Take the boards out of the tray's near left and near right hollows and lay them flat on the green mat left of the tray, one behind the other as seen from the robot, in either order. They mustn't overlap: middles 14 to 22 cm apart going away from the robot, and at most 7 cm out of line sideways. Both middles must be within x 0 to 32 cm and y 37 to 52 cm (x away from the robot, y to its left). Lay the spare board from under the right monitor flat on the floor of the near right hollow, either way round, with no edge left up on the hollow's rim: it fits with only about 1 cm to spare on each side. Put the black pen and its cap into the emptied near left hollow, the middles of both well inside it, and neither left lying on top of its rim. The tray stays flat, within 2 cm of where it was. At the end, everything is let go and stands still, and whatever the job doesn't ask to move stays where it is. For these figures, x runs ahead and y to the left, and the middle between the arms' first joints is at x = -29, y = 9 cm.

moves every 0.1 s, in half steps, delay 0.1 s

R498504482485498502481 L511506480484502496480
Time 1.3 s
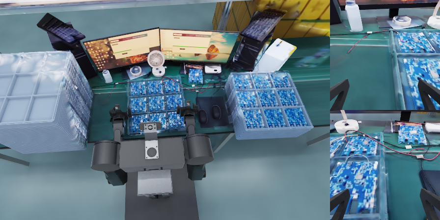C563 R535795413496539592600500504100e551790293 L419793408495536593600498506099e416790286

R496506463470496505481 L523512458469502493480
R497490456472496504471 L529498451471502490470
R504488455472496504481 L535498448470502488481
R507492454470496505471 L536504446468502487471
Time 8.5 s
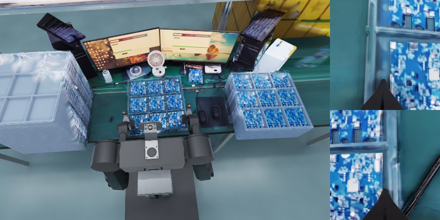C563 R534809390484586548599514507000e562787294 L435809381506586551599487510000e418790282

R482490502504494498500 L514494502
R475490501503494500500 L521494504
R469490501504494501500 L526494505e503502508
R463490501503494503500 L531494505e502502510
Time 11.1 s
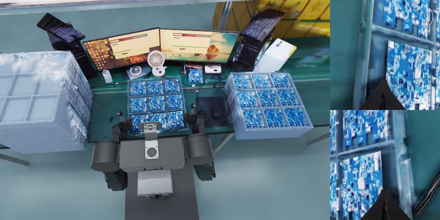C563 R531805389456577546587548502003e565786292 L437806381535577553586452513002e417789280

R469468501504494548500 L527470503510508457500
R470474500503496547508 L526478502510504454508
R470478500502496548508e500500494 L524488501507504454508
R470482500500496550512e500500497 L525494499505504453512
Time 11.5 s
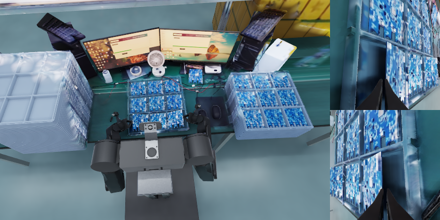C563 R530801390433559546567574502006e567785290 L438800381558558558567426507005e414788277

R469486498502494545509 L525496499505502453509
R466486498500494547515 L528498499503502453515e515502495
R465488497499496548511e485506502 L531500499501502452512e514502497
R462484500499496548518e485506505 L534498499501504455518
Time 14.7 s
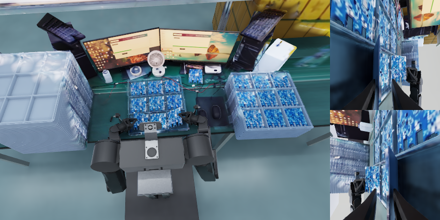C563 R521794390416533544537593503020e569784291 L447795382574533558538408504020e416789276

R497520492502498480484 L504514496499502521483
R500518494500500489495 L500514497499500513495
R490508490 L508502497
R490506490 L506504497
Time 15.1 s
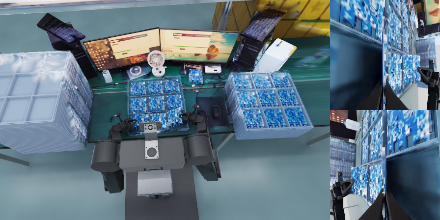C563 R522797390422543545550587504004e572783291 L447798382569544558550414505004e413788277

R490506490 L506504497
R490506490 L506504497
R490506490 L506504497
R493506490 L506504497
R493506490 L506504497
R494506492 L506504497
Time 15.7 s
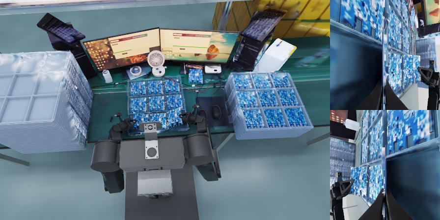C563 R522797390422543545550586504003e572783291 L447798382569544558551414505004e413788277

R494504495 L504504496
R494504497 L503504497
R496504496 L503504497
R496504496 L503504497
R496504496 L504504498
R494504497 L503504497
R494502497 L501504499
R494504497 L501504499
R496504496 L503502497
R496504496
R494504497 L501504499
R497480500 L489472506
R500456503 L476438514
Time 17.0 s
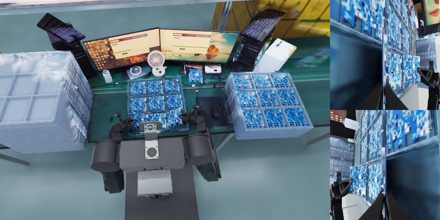C563 R522797389422544545551586503003e572783291 L447797382569544557551414506004e413788277

R492436514502498507498 L453428533504486501497
R487426526506500511497 L430424555511468502497
R477434542509504517497 L409454563509448503497
R469448545507506525497 L400478566508436500497
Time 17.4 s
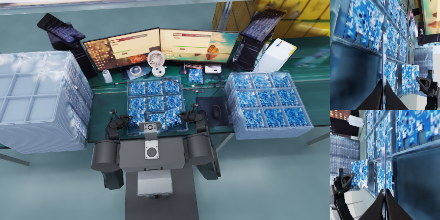C563 R518789389419541541546589502004e571784294 L438789387560546565550415514004e413789282

R459464544501506528497 L405490564506434497497
R462470547500508527497 L403494566503434497497
R466476548498508528497 L402492567506434497497
R466478548498508528497 L403500566504434496497
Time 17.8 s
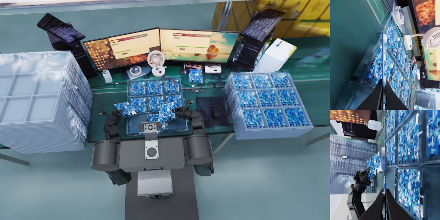C563 R508781394412524542528596503004e562787299 L418787399522544587541415533004e423791288

R465480549497508527497 L404506561501434493497e544504576
R463478548497506527497 L406506563503434494497e534498587
R463478548497506527497 L418516555501444496497
R463480548495506528497 L434532548500452494497
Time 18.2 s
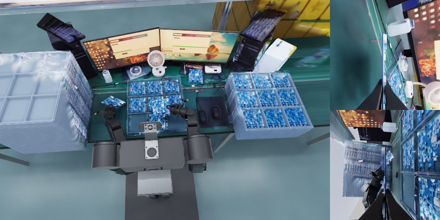C563 R498776399410508542510599502003e552790303 L399787411480541589522413545004e431792301

R483488536496506519497 L464558527497474494497
R502498527497506506497 L489574509497492494497e488502492
R516504521497506500497 L493564496497496494497e474504478
R516504521 L488548489493500502497
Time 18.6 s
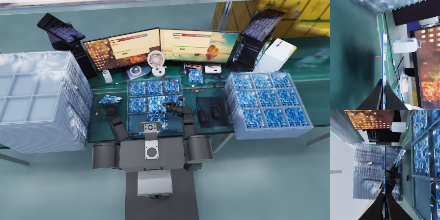C563 R493774402410500543500600501003e546791306 L394796417467541585511412547004e435792308

R516502521 L480514492489498503514
R516502521 L481502491480498504507
R515500516 L480498492471498508517e443494526
R512502511 L480492498466498512512e431490539
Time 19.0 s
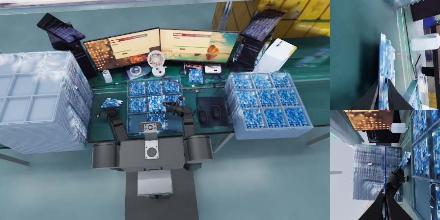C563 R493774403410500543500600500003e546791307 L394805413467554577511421560014e430792306

R510502507e514498502 L479490505464502515519
R507502504e514498502 L485498508462500511513
R503502500 L485506502461500513512
L481516494458500513506
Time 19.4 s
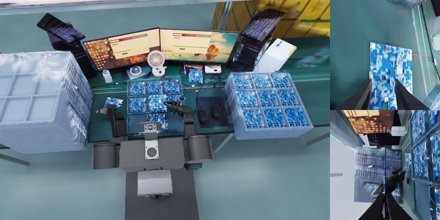C563 R495774405411500545499600500003e547791307 L393806411462572559517443580035e418789315

L478488488472500509500
L477452492489500506500
L481444488499520513495e433480492
L488448489505542518495e428484460
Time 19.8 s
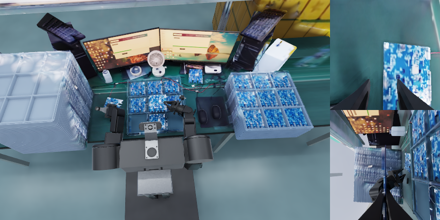C563 R495774405411500545500600500003e547791307 L392804407460580545523461589038e404784320

L496482469501556520495
L493500458498564526500
L490496458498564526500
L493490463499564524500
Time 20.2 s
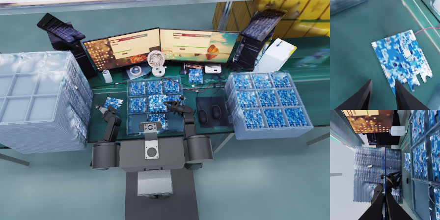C563 R495774405411500545500600500003e547791307 L394802402472575560564468570033e388779307

L493490466501566525500
L492492465500566527500
L487494464498564528495
L489492468500564527495e424420462
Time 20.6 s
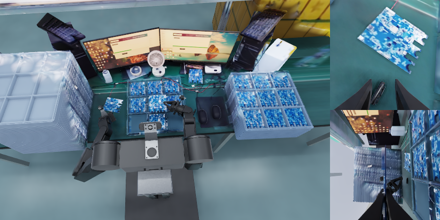C563 R495774405411500545500600500003e547791307 L396803395494573568595483527032e371768294

L489494468498564526495e430416473
L488498469498562526500
L474494487499534518500
L470500500497504509500
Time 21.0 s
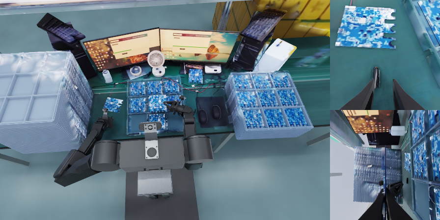C563 R495774405411500545500600500003e547791307 L399802388514574566598499480026e358753289

L487500505
L492496506
L492496506
L492496506
L492498506
L495496506
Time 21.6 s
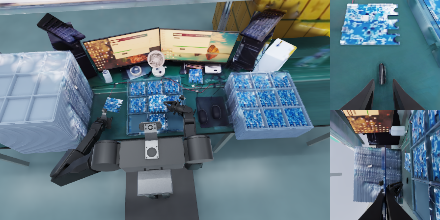C563 R495774405411500545500600500003e547791307 L397802388513575565598501479026e356750289

L496496504
L499496504
hold
hold
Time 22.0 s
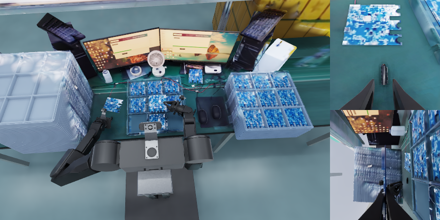C563 R495774405411500545500600500003e547791307 L396802388513575565598501480026e357751289

hold
L508522512501490499500
L512542525501480499500
L519544521500486497500
L512532511
L494518503
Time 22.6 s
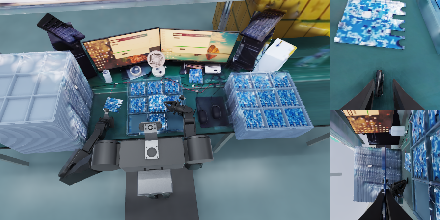C563 R495774405411500545500600500003e547791307 L399809391508574567599499489026e362758291

L493510504
L501504501500502503490
L503502503500502503490
L503500503501502501495
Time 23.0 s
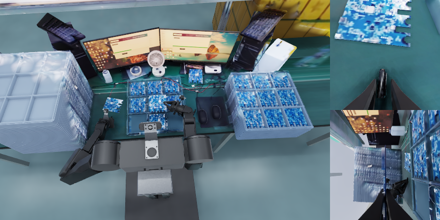C563 R495774405411500545500600500003e547791307 L397811392507574566600500490019e362758291

L503498503
hold
hold
L503500503501502501493
L501498501501502501493
